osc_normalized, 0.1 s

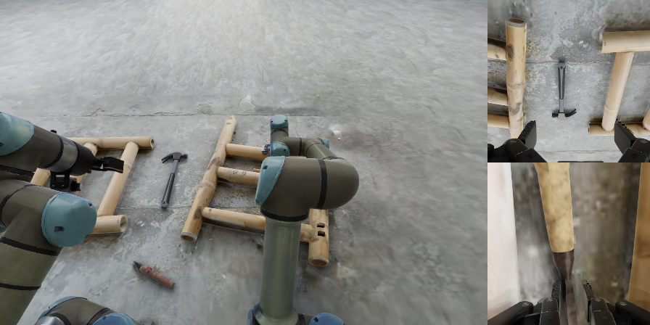R 696 -249 26, -3 -14 -99, 98 -20 0, 26. L 381 338 421, 49 1 -87, -2 100 1, 88. Camera -55 -69 935, 67 1 -75, 0 -100 -1

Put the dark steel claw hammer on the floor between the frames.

[-0.001, 0.001, 0.033, 0.000, 0.000, 0.000, 0.41, 0.000, 0.000, 0.000, 0.000, 0.000, 0.000, -1.00]
